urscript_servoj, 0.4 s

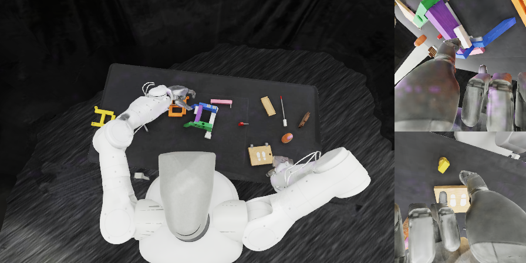R joints 136 -47 -114 129 -61 -39 -30, 224 -385 72, -19 0 -98, -83 53 16, 40, tips -49 -71 200, -46 -120 200, -24 -78 98, -3 -82 92, 18 -87 80. L joints 96 -16 -50 58 -38 0 13, 562 24 111, -18 -46 -87, 98 -15 -12, 57, tips -51 61 200, -51 129 200, -25 75 101, -5 78 96, 15 80 86. Camera 42 -27 1288, 30 1 -96, 2 -100 -1
servoj([2.3705, -0.8266, -1.9866, 2.2473, -1.0714, -0.6847, -0.5229]) # right
rq_move(147) # right
set_thumb([-0.049, -0.071, 0.200]) # right
set_index([-0.046, -0.120, 0.200]) # right
set_middle([-0.024, -0.078, 0.098]) # right
set_ring([-0.003, -0.082, 0.092]) # right
set_little([0.018, -0.087, 0.080]) # right
servoj([1.6692, -0.2745, -0.8777, 1.0133, -0.6709, 0.0002, 0.2254]) # left
rq_move(101) # left
set_thumb([-0.051, 0.061, 0.200]) # left
set_index([-0.051, 0.129, 0.200]) # left
set_middle([-0.025, 0.075, 0.101]) # left
set_ring([-0.005, 0.078, 0.096]) # left
set_little([0.015, 0.080, 0.086]) # left

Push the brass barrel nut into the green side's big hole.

servoj([2.3467, -0.7924, -1.9922, 2.2495, -1.0520, -0.7055, -0.5178]) # right
rq_move(140) # right
set_thumb([-0.048, -0.071, 0.200]) # right
rq_move(98) # left
set_little([0.015, 0.081, 0.086]) # left
